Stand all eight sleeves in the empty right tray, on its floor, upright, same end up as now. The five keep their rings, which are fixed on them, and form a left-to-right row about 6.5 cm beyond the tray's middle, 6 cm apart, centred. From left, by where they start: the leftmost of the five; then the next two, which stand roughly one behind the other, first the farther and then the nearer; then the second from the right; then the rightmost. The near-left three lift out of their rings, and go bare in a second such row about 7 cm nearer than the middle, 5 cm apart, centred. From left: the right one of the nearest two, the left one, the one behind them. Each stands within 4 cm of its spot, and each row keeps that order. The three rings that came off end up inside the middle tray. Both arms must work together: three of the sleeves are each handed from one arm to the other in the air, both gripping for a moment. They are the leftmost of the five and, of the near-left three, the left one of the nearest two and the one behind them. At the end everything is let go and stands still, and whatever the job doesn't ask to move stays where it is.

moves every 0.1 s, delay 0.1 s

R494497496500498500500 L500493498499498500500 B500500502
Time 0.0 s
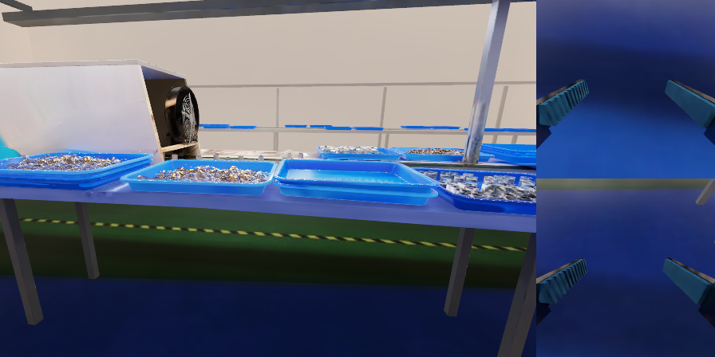C514 R603684380501566575600501498092e610646253 L393702361498568573600500503092e392649234 E500513

R492497491499496499500 L503485495499497500500
R478491482500490499490e523498489 L502469490498493499486
R467485475500486499490e532496486 L502455486497489499486
R485494483499492499489e517498492 L503474492498493500483e514501503
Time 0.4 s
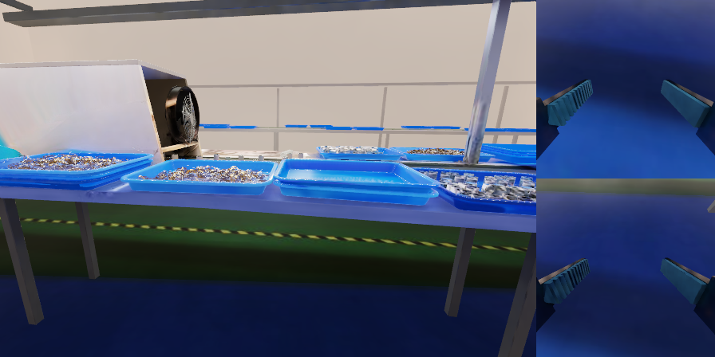C514 R591678374489565575599502513084e614645251 L392690356490571570599501513079e396650234 E500513

R502503495499499499491e504500497 L504494498500498500486e494500501
R483493485499492499500 L502474491498494499500
R483493486500492499500e511498495 L502475491498494499500e508500508
R500501496e507498498 L504492498e494500503
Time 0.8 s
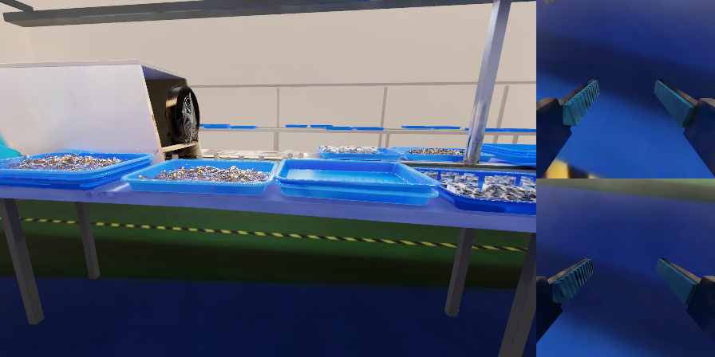C514 R583675369481565574597502523076e619645249 L392681355486571569598499521066e398650237 E500513

R485493485499493499500 L501474492498494500500
R484492486499493499491e511497498 L501474492498494500488e509500513
R500501496499499499491e508497500 L503492498500498499488e493500505
R484493486500492499500 L502478492499494499500
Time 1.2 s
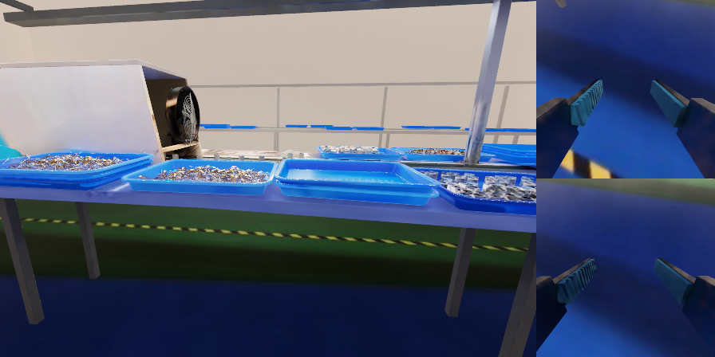C514 R578673365477565572596501530069e622644248 L392675353482573566596500527054e399650241 E500513

R484493487500492499500e511496499 L502478493499495499500e506499514
R500501496e508497500 L503493499e491499507
R484492486500493499500 L501478492498494499500
R484492487500493500490e510496502 L502478493498494499493e506498519
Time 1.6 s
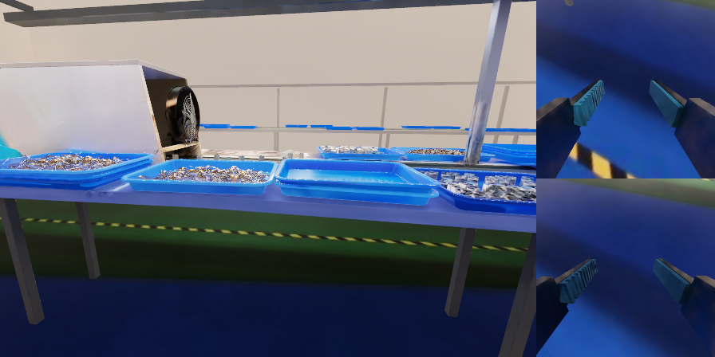C514 R570668360468564570591501541068e626642249 L390667348476575561594501535054e397649245 E500513

R478490484500490500490e516492506 L502480494499495499493
R484492488500492499500e510495505 L502486495e501498512
R479489484500490499500 L502482495499496499500
R465483476500485499492 L502482495499496499500
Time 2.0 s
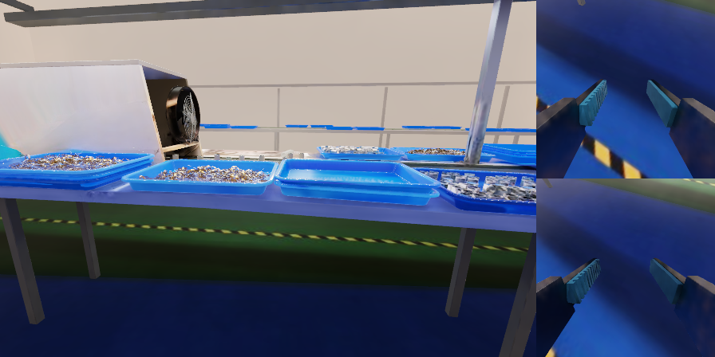C514 R559663353458564564584501554059e630640252 L390660346473577558591501541047e399648252 E500513

R462481474501485499492e516487520 L502487496500497499500
R470485480501488499493e517485521 L502494498
R480490486500490499494 L503498500
R488494491500494499500 L503499500
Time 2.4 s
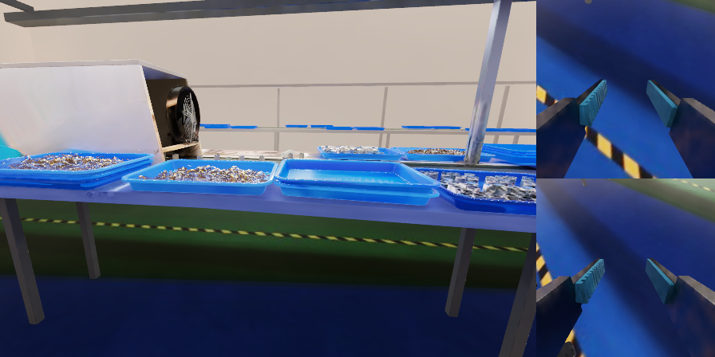C514 R544656342445563554571501571049e634636258 L390657346472576558590501543047e400647255 E500513

R494497496500497499500 L503499499
Re513489509 L503499499
R504501502e513490507 L503500500
R506502503
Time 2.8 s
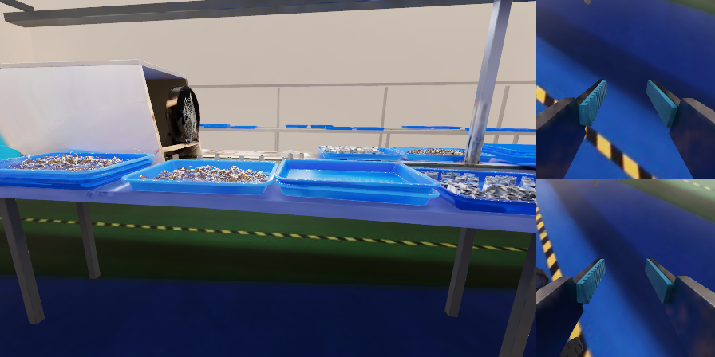C514 R542655341443564552568501573048e636633262 L391656346472576558590500543047e401647255 E500513

R504502502
R505502503
R505502503
R502501501
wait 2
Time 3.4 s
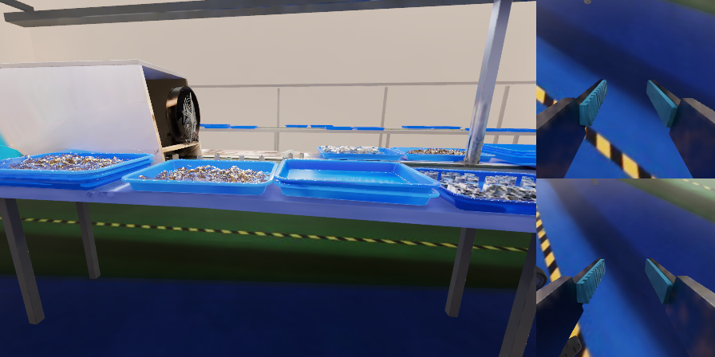C514 R542655340444564552568501573048e637632262 L391656346472576558590500543047e401646255 E500513

R501493501e501493499 L500493500e500493501
R501486501e500486499 L500485500e500486501
R500482500e500484500 L500481500e501483503
R500483500e500482498 L500483500e500482499
R500482500e501480498 L500482500e500480499
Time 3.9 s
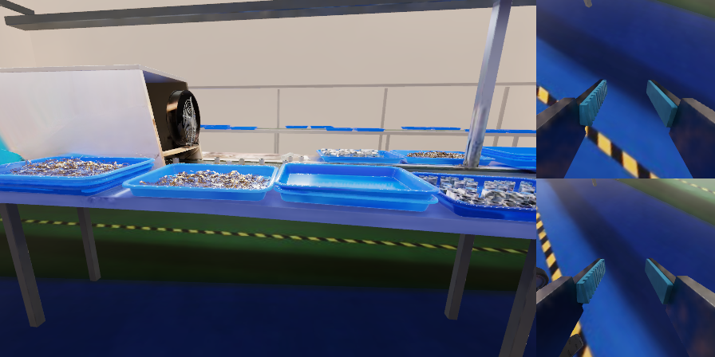C514 R542652341444564552569500573048e636630262 L391652347473576559591500542047e400644257 E500513

R500482500e501482499 L500483500e500482500
R500482500e500482499 L500482500e500482501
R500482500e500482499 L500482500e500482501
R500482500e501482499 L500482500e500482501
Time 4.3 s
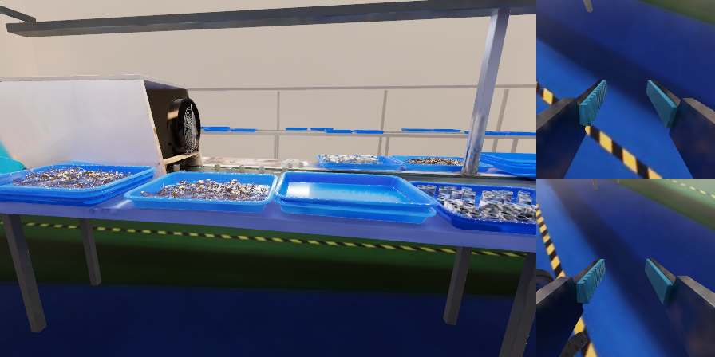C514 R542653342443564552568501573048e637631264 L391653346472576558590500543047e402645256 E500513

R500483500e501482499 L500482500e500482501
R500483500e500482499 L500482500e500482501
R500482500e500483499 L500482500e500482501
R501482500e500482499 L500483500e500482500
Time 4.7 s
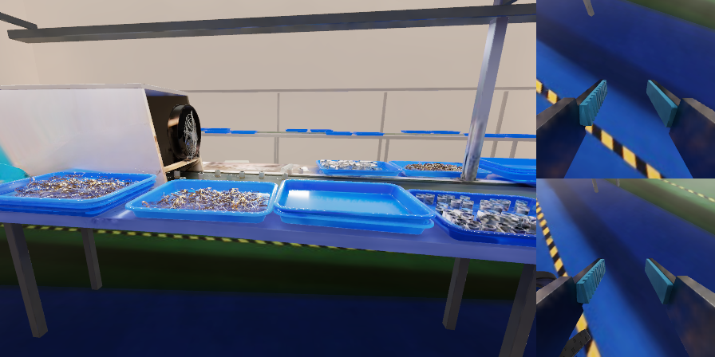C514 R545653343443564552568501574048e640631266 L394653347472576558590500544047e405645256 E500513

R501482500e501482499 L500483500e500482500
R500482500e501482499 L500482500e501482501
R500482500e500482499 L500482500e501482501
R500482500e500482499 L500482500e500482501
